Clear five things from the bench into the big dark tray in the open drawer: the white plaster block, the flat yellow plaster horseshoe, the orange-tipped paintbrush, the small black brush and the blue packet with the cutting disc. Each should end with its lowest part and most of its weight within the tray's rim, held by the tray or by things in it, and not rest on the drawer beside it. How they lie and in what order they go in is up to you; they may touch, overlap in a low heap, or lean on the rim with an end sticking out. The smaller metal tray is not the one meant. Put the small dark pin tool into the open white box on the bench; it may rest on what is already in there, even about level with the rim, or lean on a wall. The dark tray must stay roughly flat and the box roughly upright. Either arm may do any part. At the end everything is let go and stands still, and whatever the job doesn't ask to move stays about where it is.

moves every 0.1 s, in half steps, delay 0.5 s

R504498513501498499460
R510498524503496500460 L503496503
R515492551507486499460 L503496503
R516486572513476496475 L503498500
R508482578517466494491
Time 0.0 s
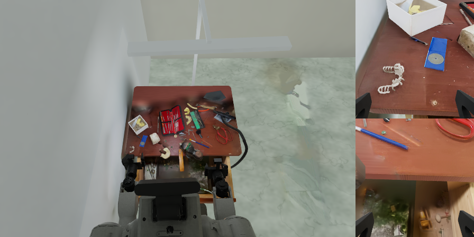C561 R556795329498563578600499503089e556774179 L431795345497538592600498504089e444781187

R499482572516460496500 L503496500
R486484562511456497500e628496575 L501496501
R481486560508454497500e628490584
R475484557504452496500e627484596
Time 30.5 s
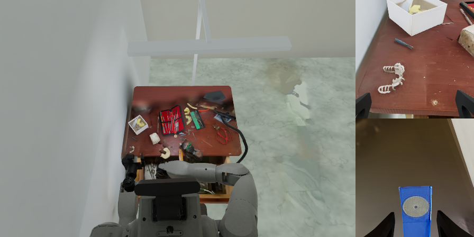C561 R476843315499600493409502541044e581764301 L431795345497538592600498504089e444781187

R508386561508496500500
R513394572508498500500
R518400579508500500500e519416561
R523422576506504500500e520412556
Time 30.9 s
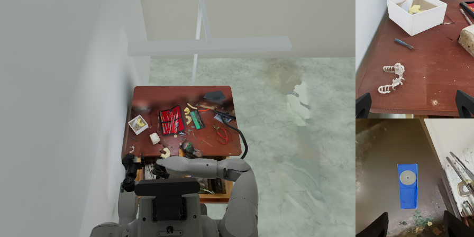C561 R474823319498600494408501539066e581759307 L431795345497538592600498504089e444781187

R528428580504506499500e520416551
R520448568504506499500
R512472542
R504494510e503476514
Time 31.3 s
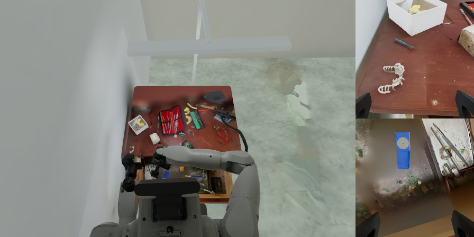C561 R475801331498600498407499537076e583749315 L431795345497538592600498504089e444781187

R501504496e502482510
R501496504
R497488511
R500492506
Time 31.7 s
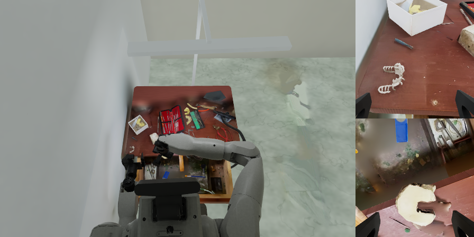C561 R479789344499600500408499540076e586736323 L431795345497538592600498504089e444781187

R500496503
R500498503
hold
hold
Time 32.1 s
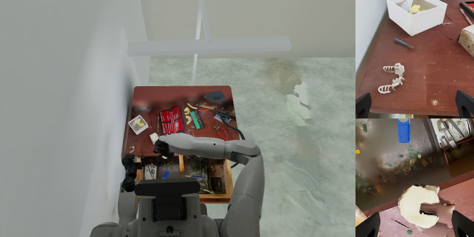C561 R480791343499600498408500540076e587734324 L431795345497538592600498504089e444781187

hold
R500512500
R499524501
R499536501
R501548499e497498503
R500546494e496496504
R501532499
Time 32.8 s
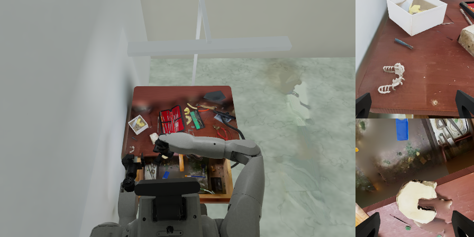C561 R480790344499600500408499540076e586734324 L431795345497538592600498504089e444781187

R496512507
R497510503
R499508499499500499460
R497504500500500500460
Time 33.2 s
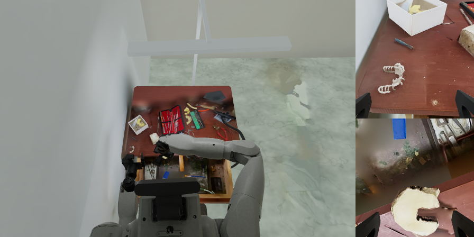C561 R480798344499600500408500540076e586735324 L431795345497538592600498504089e444781187

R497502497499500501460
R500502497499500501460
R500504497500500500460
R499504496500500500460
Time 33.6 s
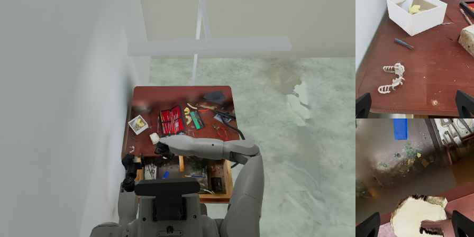C561 R480801345500600500408500540068e586735324 L431795345497538592600498504089e444781187

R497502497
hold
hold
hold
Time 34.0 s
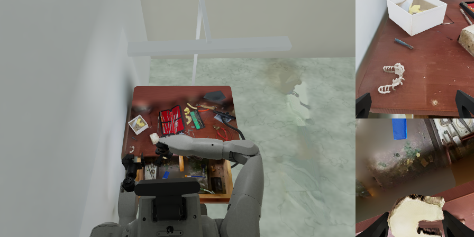C561 R480801345500600500409500540056e586735324 L431795345497538592600498504089e444781187

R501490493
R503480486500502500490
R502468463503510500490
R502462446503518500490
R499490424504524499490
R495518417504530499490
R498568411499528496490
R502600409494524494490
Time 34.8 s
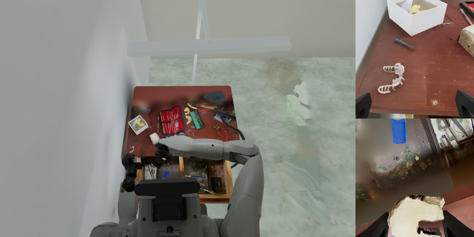C561 R479799342499600500409499542056e586735323 L431795345497538592600498504089e444781187

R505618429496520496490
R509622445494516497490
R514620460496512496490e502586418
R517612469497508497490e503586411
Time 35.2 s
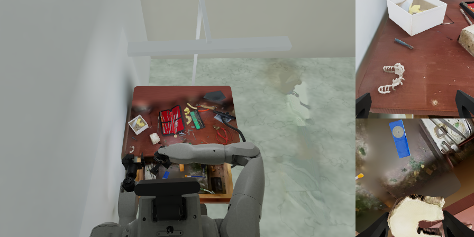C561 R479798329500600505420497559056e587738321 L431795345497538592600498504089e444781187

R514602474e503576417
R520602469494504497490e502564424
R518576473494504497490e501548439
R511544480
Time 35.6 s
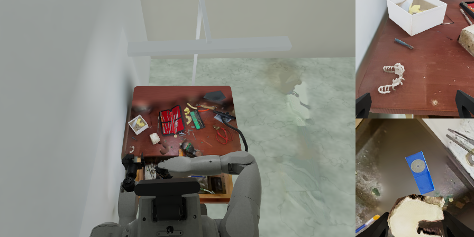C561 R480821316502600502428501569056e586751312 L431795345497538592600498504089e444781187

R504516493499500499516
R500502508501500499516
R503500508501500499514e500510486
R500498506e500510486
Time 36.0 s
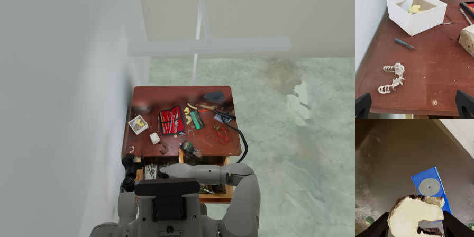C561 R482838312503600501430502571056e586763299 L431795345497538592600498504089e444781187

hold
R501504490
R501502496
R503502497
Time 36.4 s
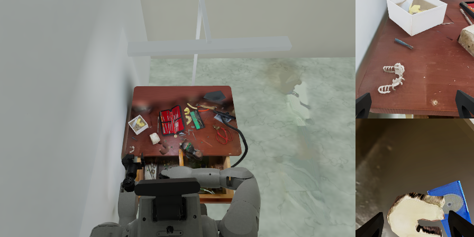C561 R484842311504600500430503572069e586766295 L431795345497538592600498504089e444781187

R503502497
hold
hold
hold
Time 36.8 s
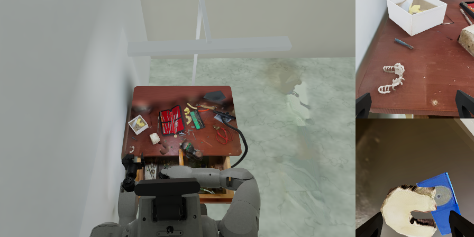C561 R483841312503600501430501572070e586767294 L431795345497538592600498504089e444781187

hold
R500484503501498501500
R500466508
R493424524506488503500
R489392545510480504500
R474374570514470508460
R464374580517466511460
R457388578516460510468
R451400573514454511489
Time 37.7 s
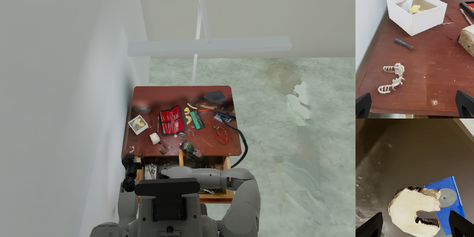C561 R483839310504600499429504570070e586766295 L431795345497538592600498504089e444781187

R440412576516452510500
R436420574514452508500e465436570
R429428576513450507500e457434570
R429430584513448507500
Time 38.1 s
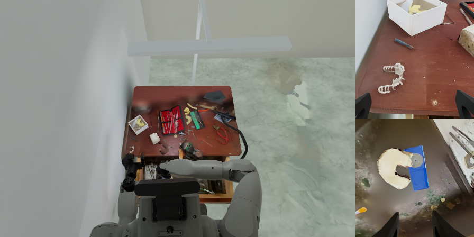C561 R479817321499600506415496553029e587757306 L431795345497538592600498504089e444781187

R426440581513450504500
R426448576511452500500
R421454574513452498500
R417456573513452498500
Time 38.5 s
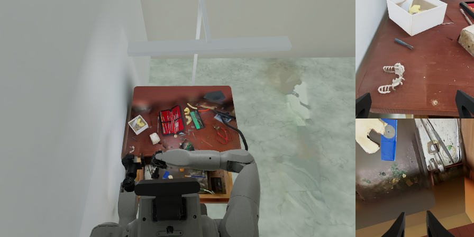C561 R469803333491599511403489520022e581747317 L431795345497538592600498504089e444781187

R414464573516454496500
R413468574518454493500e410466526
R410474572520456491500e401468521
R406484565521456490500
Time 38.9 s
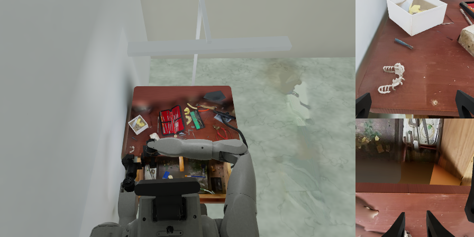C561 R456794348486598514402489483022e571737327 L431795345497538592600498504089e444781187

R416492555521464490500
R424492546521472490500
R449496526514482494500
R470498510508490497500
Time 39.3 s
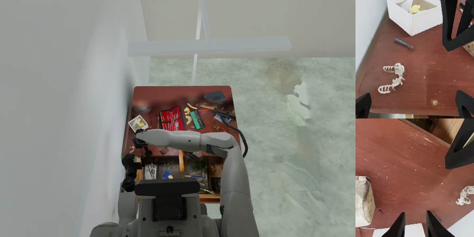C561 R441790363486597519413497450022e555729333 L431795345497538592600498504089e444781187

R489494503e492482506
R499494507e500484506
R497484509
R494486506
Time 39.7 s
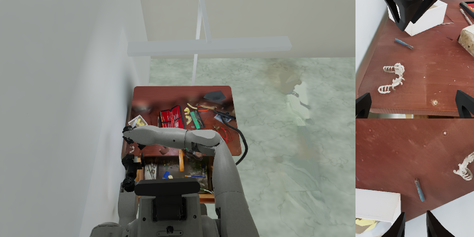C561 R426790373488595529428512432022e539725335 L431795345497538592600498504089e444781187

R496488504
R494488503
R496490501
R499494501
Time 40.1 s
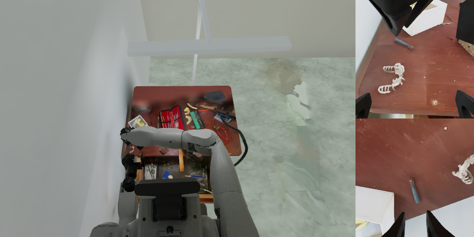C561 R424792373489595530431515429022e535724335 L431795345497538592600498504089e444781187

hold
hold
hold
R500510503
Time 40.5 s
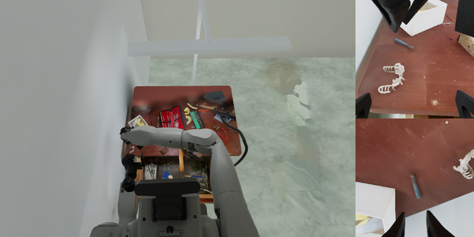C561 R424791373489595531430515430022e535723335 L431795345497538592600498504089e444781187

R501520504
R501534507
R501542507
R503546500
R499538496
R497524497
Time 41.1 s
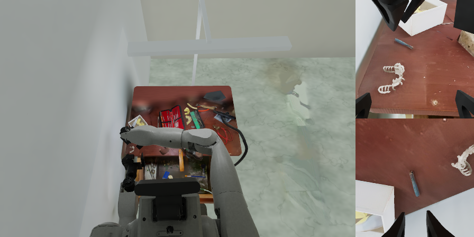C561 R423791374488594530430514429022e535723335 L431795345497538592600498504089e444781187

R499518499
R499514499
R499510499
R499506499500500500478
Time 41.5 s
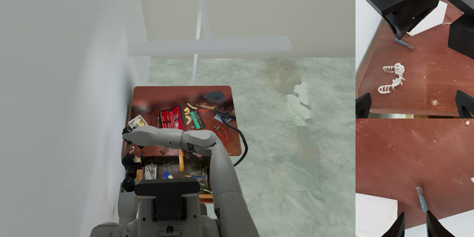C561 R425798376488594531430514430022e535725334 L431795345497538592600498504089e444781187

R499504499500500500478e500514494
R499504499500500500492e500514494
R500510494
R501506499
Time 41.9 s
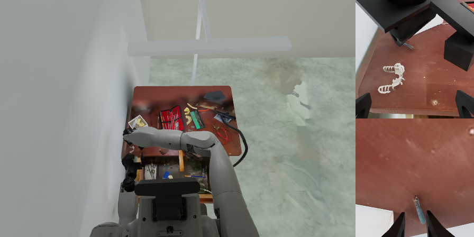C561 R425800376488594531430514430022e535727333 L431795345497538592600498504089e444781187

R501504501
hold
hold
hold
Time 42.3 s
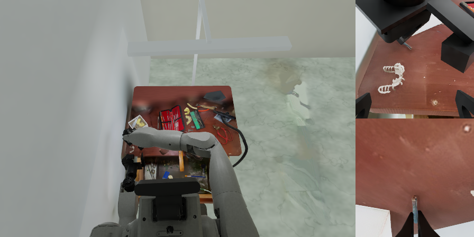C561 R424800375487594531430513430005e534728333 L431795345497538592600498504089e444781187

hold
R500490494499502501496
R498478490
R493450490497502509496
R493426496496502516496
R503414534496512521496
R516414569495520523496
R526446593489530514496e516460518
R532478602483538506496e490464513
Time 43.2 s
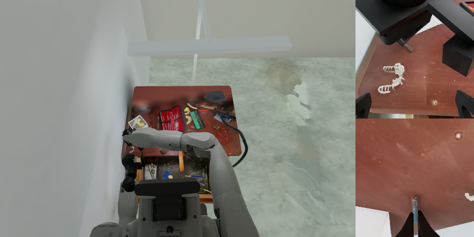C561 R424800373487595530430513430005e535728333 L431795345497538592600498504089e444781187

R526506587487536496496
R510528552487530493496
R494542511487518496496
R490550493490512496496
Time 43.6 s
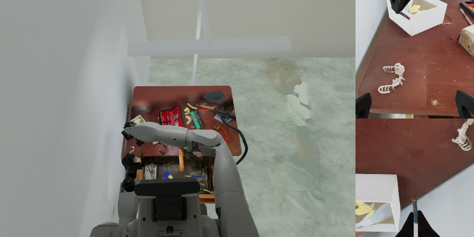C561 R424786379477594525422498437005e540725335 L431795345497538592600498504089e444781187

R494536492494506497496
R497520497
R496504499501500501514
R497494503501502501513
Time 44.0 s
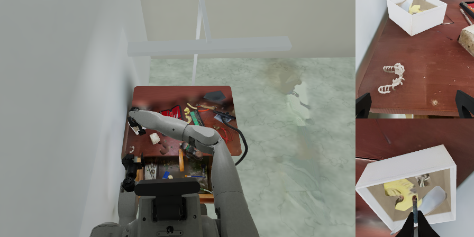C561 R431788396485597521409495458005e536722336 L431795345497538592600498504089e444781187

R496490504501502501510
R494490503
R496490501
R497492503
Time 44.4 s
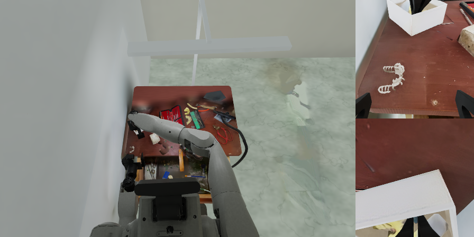C561 R430797393488598517408495461005e531726333 L431795345497538592600498504089e444781187

R497494503
R499494501
R499496501
hold
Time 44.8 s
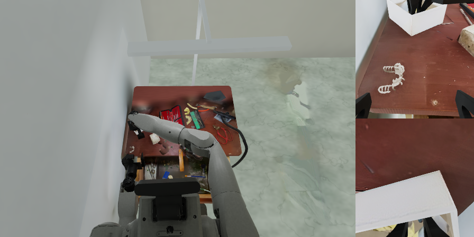C561 R430797393488598517408495462016e531726333 L431795345497538592600498504089e444781187

hold
hold
R507484496
R513466493499500499500
R544444478496500496500
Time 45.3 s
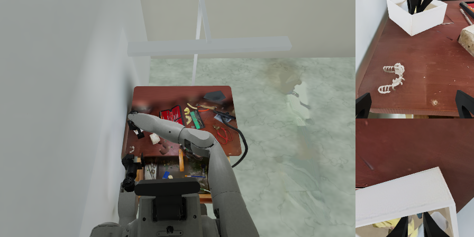C561 R430796393487598517408495462016e532726333 L431795345497538592600498504089e444781187

R570430468494502492500
R600454450489504492540
R620484441489504489540
R618514439486502489540e609498500
R608536438484502490531e595506492
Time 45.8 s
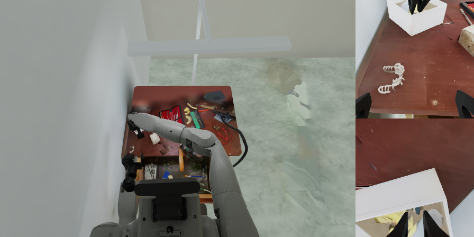C561 R431792391488598516408495462016e535725334 L431795345497538592600498504089e444781187

R573530463490502493519
R541520476494500497507
R511508486
R501504490
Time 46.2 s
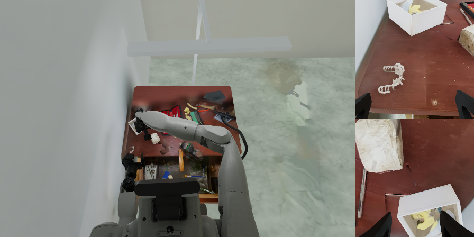C561 R449782380494599509407498464057e552721337 L431795345497538592600498504089e444781187

hold
hold
hold
R499510499
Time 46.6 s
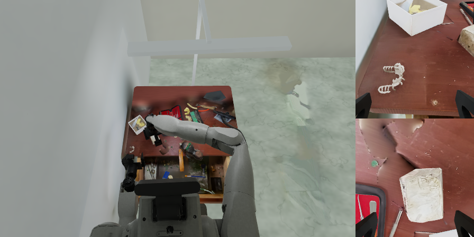C561 R463788373500600503406501465081e565723335 L431795345497538592600498504089e444781187

R497516497
R497532497
R496548499
R497550497
R500546494
R499528496
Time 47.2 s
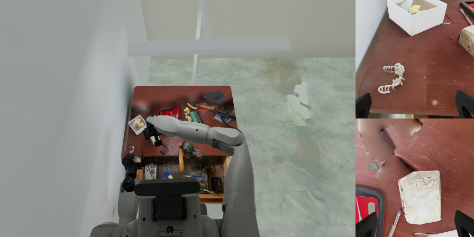C561 R463788373499600503407500464082e565723335 L431795345497538592600498504089e444781187

R500516500
R500508500500500500460e497514494
R500504500500500500460e497512494
R501506499499500499460
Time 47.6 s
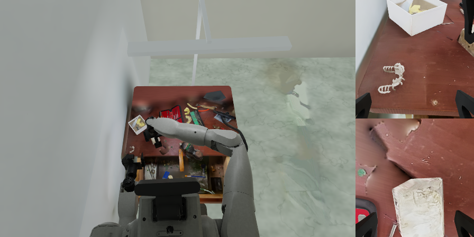C561 R462796373499600503406500465082e564726334 L431795345497538592600498504089e444781187

R503504500499500499460
R501504501500500500460
R503502503500500500460
R503502500
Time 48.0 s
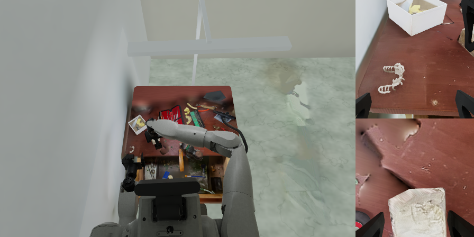C561 R461799373498600503406499465060e563729333 L431795345497538592600498504089e444781187

hold
R504492496
R507482490
R518462464
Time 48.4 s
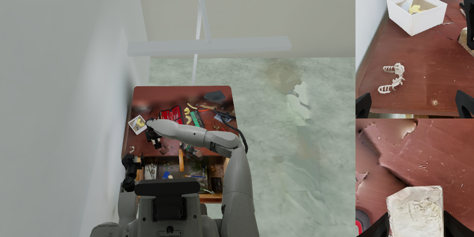C561 R461799373498600503406499465054e563729333 L431795345497538592600498504089e444781187

R526446445503500500490
R536444418
R540446402506498500490
R541472384503496500490
R541494378501494501490
R539530386500494500490
R536560392499492499490
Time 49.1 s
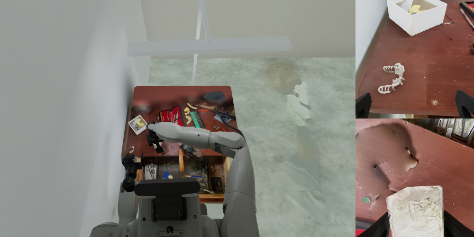C561 R465794363500600502406501465054e570728332 L431795345497538592600498504089e444781187

R526588419499494499490
R518602439499494501490e521578445
R511616469e512590436
R507632484497496503490e504592431
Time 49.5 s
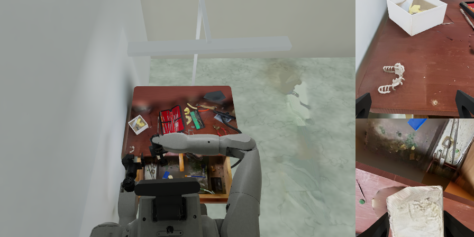C561 R473789341499600505407501463054e581729329 L431795345497538592600498504089e444781187

R507640496e494584435
R506634503e487574442
R500602508
R490570510
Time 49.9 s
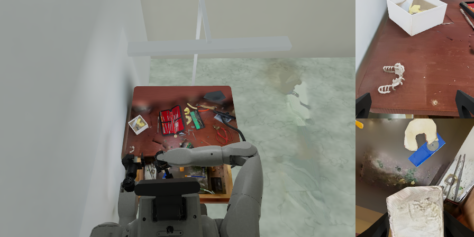C561 R478806327500600506409503458054e586739321 L431795345497538592600498504089e444781187

R486534517e480530478
R490518516e487528476
R496510499500498500516
R498508487497498500516
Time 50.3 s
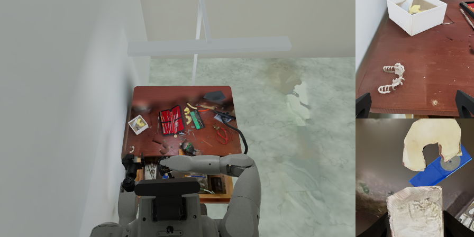C561 R481833327501600504410503458054e585754310 L431795345497538592600498504089e444781187

R494498497499500501514
R496494501
R494494503
R496494501
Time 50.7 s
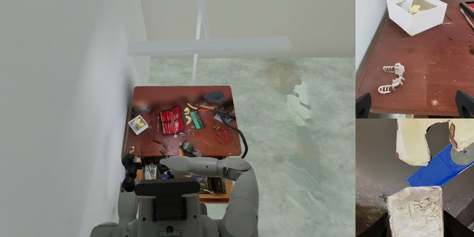C561 R479840332499600506409502458054e582759306 L431795345497538592600498504089e444781187

R497496500
hold
hold
R503486497
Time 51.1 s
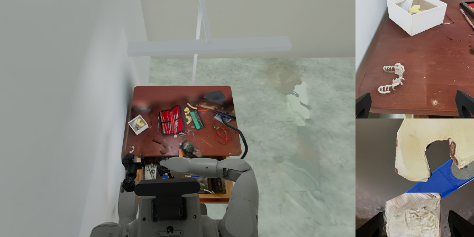C561 R479841330500600504410502457068e583760305 L431795345497538592600498504089e444781187

R506472494
R510436482
R513406476
R511400477e530482504
R508408480e523480508
R508440483
R507464490
R506486500
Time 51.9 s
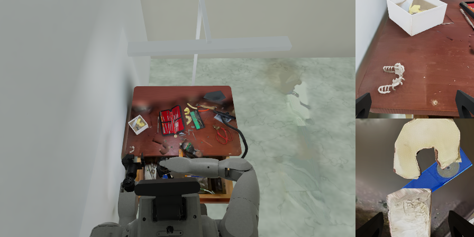C561 R479832326500600503410501456068e584758306 L431795345497538592600498504089e444781187

R506498503
hold
hold
hold
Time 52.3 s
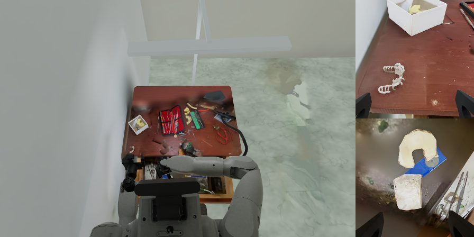C561 R480815322498600504410500456068e588755307 L431795345497538592600498504089e444781187

hold
hold
hold
hold
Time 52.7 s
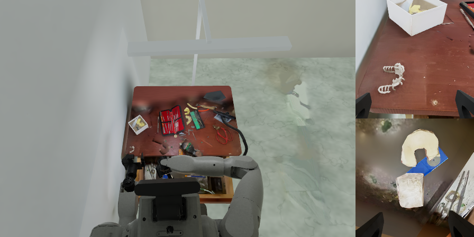C561 R480815322499600504410501457068e589754308 L431795345497538592600498504089e444781187

hold
hold
hold
hold
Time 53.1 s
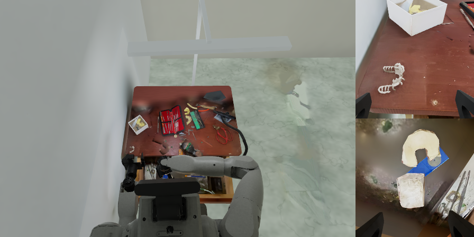C561 R481815323499600504410501457068e589754308 L431795345497538592600498504089e444781187

hold
